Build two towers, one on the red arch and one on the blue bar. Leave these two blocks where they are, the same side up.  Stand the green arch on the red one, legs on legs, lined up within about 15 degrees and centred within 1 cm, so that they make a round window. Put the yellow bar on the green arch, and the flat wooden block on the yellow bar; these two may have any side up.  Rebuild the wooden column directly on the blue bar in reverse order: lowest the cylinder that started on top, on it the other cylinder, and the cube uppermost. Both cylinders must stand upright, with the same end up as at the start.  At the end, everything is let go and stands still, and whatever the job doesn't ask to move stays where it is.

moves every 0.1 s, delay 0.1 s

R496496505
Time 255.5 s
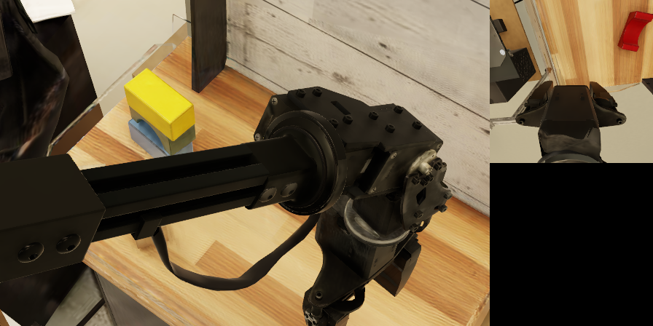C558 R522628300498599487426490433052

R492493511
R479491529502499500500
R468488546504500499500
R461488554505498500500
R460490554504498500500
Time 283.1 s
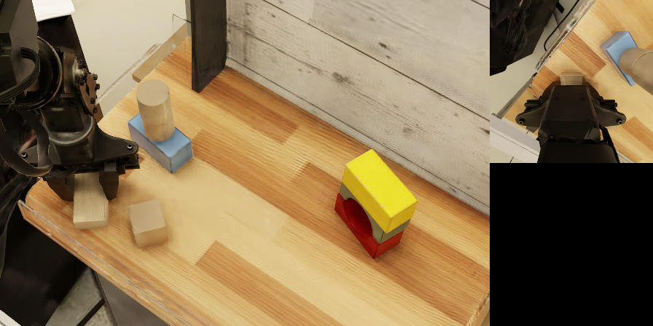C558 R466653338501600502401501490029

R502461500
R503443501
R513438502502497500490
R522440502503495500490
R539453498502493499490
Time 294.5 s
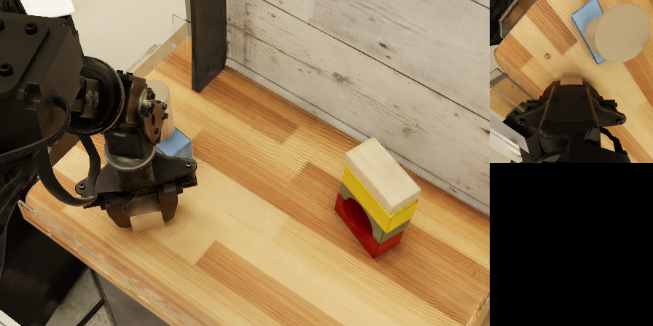C558 R479653332501600502403501476028

R500501499500500500490
hold
R500492500
R500484500
R500462501
R500444503
R502437513503501499490
R504439519503502499490
R507451531503505499490
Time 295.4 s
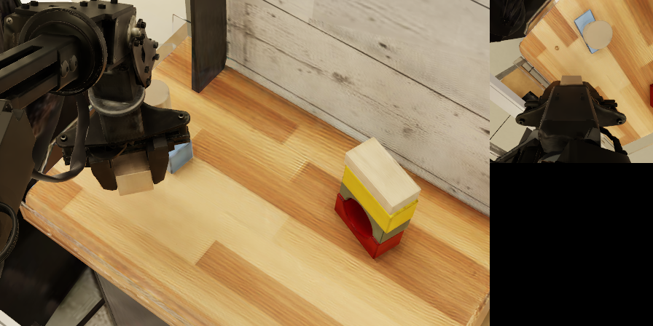C558 R479633333499600498403499476028

R509461542502507498490
R508484536501506498490
R506506525499505499490
R504517513499503499490
R503522505
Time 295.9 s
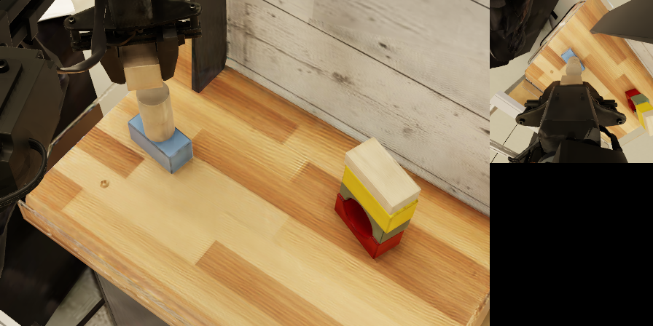C558 R481623348500600500401500484028

R502515500
R502508498
R502501500
R502499500
R502499499
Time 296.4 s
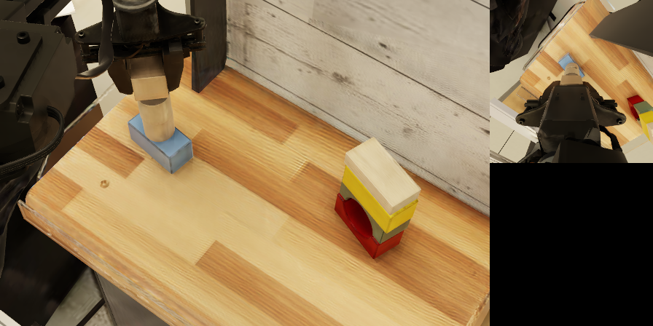C558 R481628350501600501401501485028

R502498499
R502498499
R501498500
R501499500
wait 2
R499502500
R498504501501500501490
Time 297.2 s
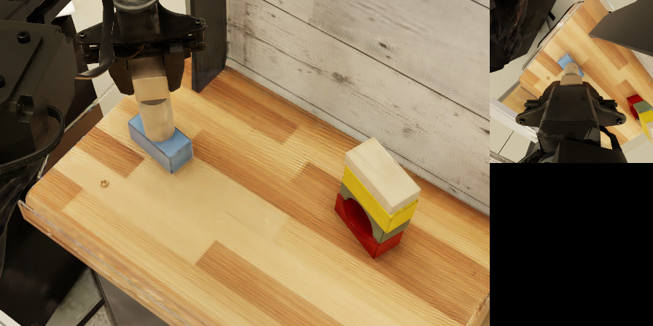C558 R482628350501600501401501485028

R498506501
R498506500
R499505500499499500524
R499504500499499500524
R499502500500500501515
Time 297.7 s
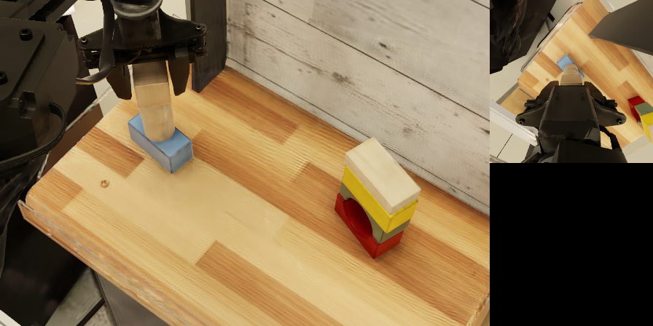C558 R482630350501600501401502485042

hold
R499501501
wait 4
R499489500
R499478500
R499464494
R499453490
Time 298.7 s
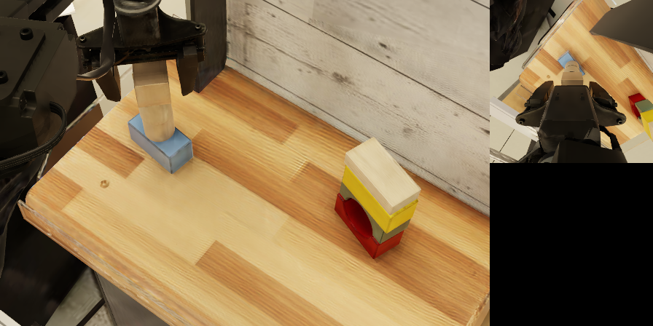C558 R481627349501600498401501485050

R499467488
R499486490
R499496493
R500499496
R501497498
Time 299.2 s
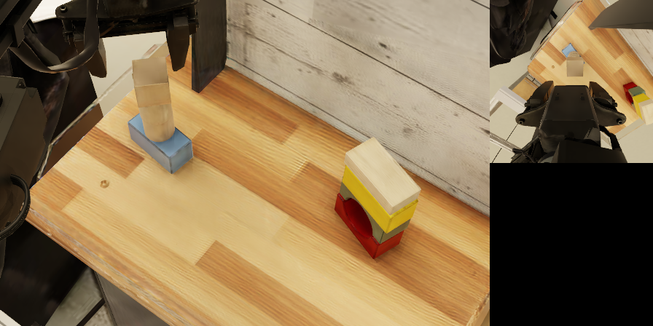C558 R481617346501600501401501485050

R500497499
R500498498
R500498498
R500498499
hold
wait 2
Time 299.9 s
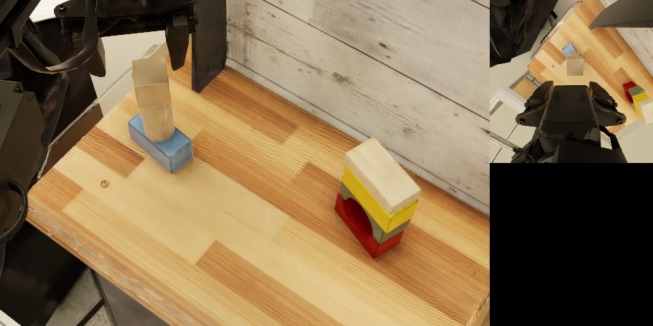C558 R481616345501600501401501485050

hold
hold
hold
hold
hold
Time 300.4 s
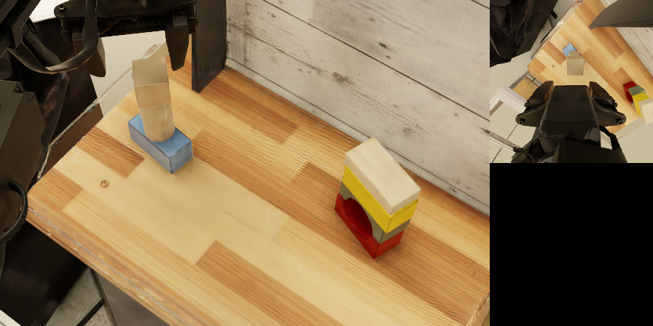C558 R481616345501600501401501485050

hold
hold
hold
hold
hold
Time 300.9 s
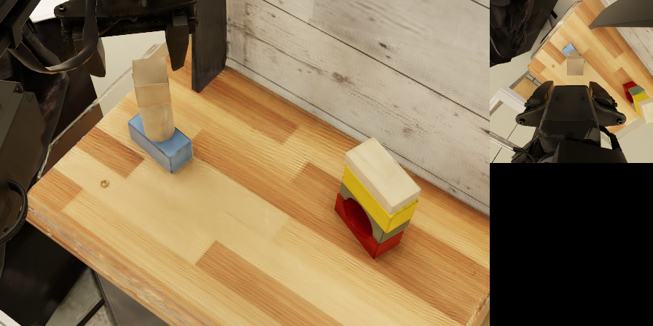C558 R481616345501600501401501485050

done
